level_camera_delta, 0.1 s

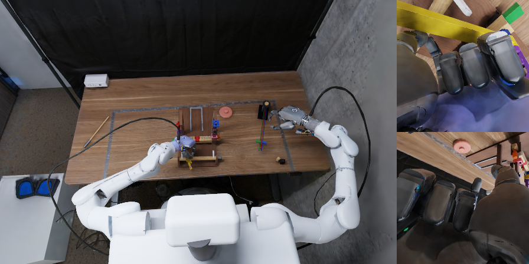R 360 1029 620, -40 91 14, 24 25 -94, 23, tips -59 -150 235, -56 -178 235, -27 -148 136, -6 -149 133, 15 -156 127. L -23 1198 517, 14 97 -22, 17 19 97, 0, tips -45 169 221, -47 174 223, -23 156 128, -5 159 123, 14 165 116. Camera 1304, 0 87 48, 100 0 0

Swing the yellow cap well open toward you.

R500500500500500500502t500499500i500500500m500500500 L476497492501508501500t500500500i500499500r500500500
